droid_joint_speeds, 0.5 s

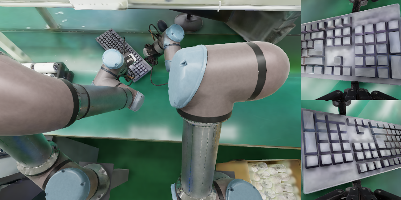R joints 98 -50 96 -155 -63 68, 671 81 30, 22 48 -85, 77 45 45, 0. L joints 63 -68 128 -168 -76 -156, 561 200 25, 38 8 -92, -69 -64 -34, 0. Camera 78 -1 768, 40 5 -91, 6 -100 -3

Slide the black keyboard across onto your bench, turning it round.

[-0.02, -0.03, 0.04, 0.08, 0.05, -0.20, 1.00, -0.12, -0.06, 0.09, 0.05, 0.08, -0.28, 1.00]
